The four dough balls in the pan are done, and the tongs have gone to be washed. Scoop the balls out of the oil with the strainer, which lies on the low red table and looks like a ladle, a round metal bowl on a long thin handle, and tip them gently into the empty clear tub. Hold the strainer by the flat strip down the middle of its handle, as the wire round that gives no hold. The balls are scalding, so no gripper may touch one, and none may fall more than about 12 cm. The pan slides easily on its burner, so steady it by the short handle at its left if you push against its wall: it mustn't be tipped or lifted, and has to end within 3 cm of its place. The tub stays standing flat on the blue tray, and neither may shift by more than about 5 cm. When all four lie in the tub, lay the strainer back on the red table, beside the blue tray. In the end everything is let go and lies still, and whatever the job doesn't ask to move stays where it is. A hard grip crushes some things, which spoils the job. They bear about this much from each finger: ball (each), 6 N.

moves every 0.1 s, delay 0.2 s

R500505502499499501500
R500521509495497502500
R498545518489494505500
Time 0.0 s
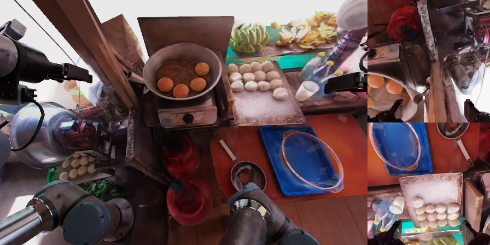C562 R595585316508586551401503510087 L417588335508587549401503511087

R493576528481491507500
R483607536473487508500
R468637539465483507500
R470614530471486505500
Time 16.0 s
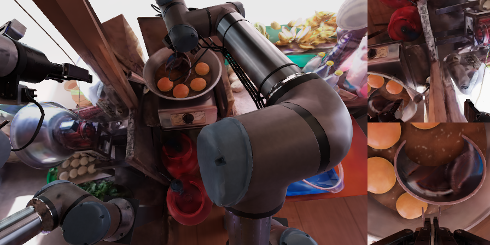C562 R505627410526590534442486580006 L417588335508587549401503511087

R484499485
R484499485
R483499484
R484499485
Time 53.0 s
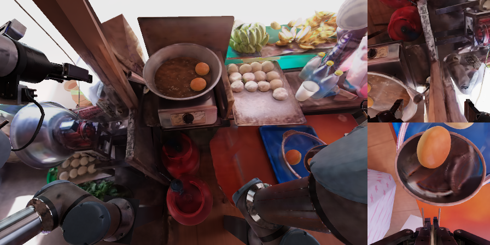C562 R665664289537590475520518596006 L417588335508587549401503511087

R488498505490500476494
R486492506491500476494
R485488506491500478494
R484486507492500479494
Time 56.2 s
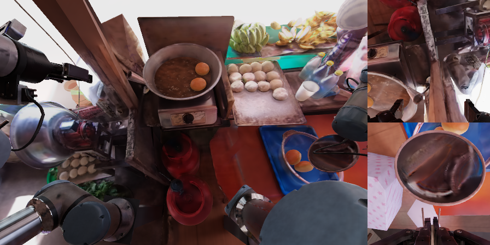C562 R652637294547583470523521595006 L417588335508587549401503511087

R497497502506500512494
R498498502504500507494
R499498501502499504494
hold
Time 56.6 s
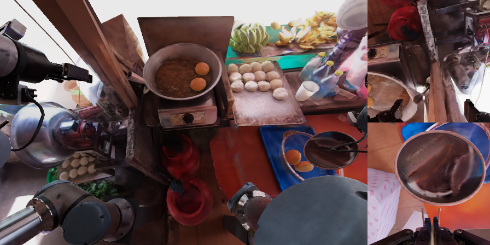C562 R651637295537589475521519596006 L417588335508587549401503511087

hold
hold
hold
hold
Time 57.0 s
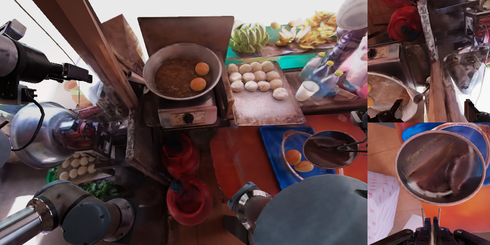C562 R651637295535591476520518596006 L417588335508587549401503511087

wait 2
R500499503
R499497511499496501494
R497493524499490502494
R493490541498482504494
R488485559497474505494
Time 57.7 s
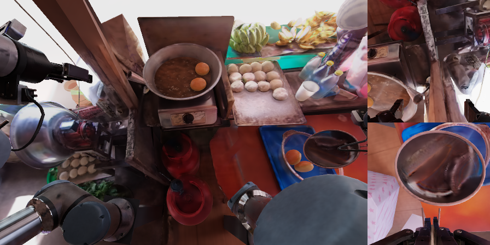C562 R651636296535591476518518597006 L417588335508587549401503511087

R481481576496466507494
R472477593495459508494
R461474607495452508494
R447472619494446509494
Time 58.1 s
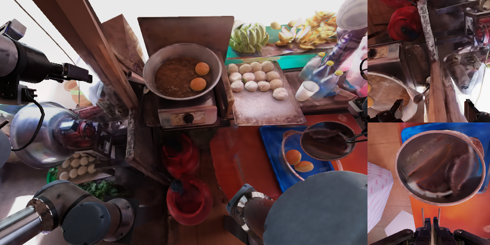C562 R649632308536592481499521598006 L417588335508587549401503511087

R455478594495457507494
R442478600495453507494
R427477606494448507494
R438482585495458505494
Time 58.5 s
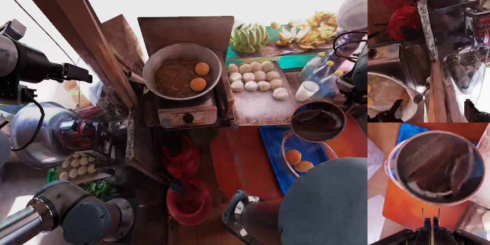C562 R639626334535593492459523588006 L417588335508587549401503511087

R420481595494451505494
R401480601494445505494
R417485580495456504494
R395483586494449505494
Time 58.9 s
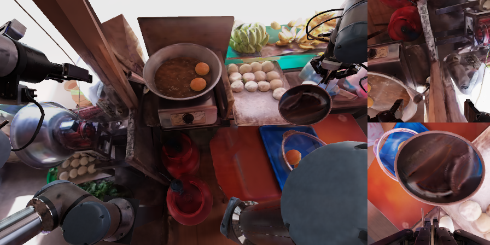C562 R620620360532595502424524561006 L417588335508587549401503511087

R420489562496462503494
R396487568495454503494
R372487571495447503494
R392490557496456503494
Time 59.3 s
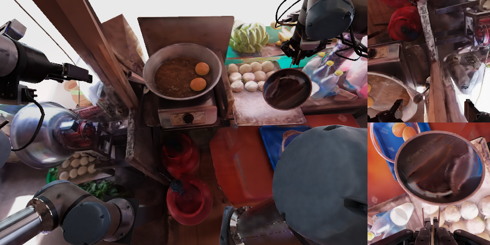C562 R601616377527596508408523531006 L417588335508587549401503511087

R370489557495449503494
R402493539497462502494
R380492539496455502494
R359493535496450501494
